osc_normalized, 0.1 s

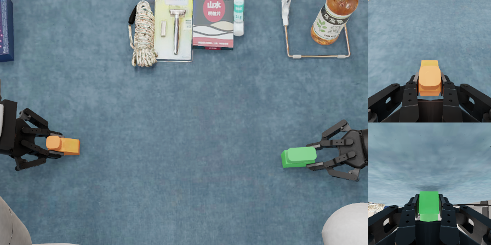R 270 -251 28, -9 86 -50, -100 -9 1, 29. L 281 316 32, 4 -69 -72, -100 -7 2, 29. Camera 24 27 1001, 31 1 -95, 2 -100 0

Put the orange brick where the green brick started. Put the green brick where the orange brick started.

[0.002, -0.004, -0.001, 0.000, 0.000, 0.000, 1.00, -0.002, 0.001, -0.004, -0.002, -0.007, -0.004, 1.00]
